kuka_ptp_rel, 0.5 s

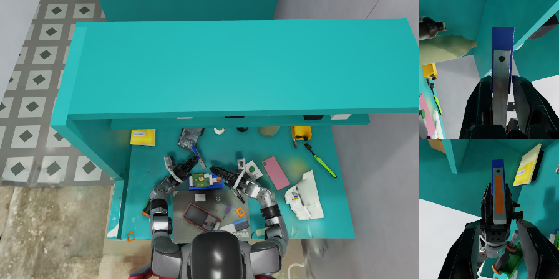R joints -26 -25 12 9 91 45 15, 319 -9 171, 50 86 -4, 32 -23 -92, 33. L joints -39 17 4 53 -75 45 -57, 366 54 167, 60 -71 37, -30 22 93, 18. Camera 9 27 1188, 39 -2 -92, -3 -100 1

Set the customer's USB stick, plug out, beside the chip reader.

R: GRIP(33.3)
L: PTP_REL {A1 0.45, A2 -0.03, A3 0.16, A4 -1.03, A5 -0.40, A6 0.23, A7 0.73}
L: GRIP(3.6)
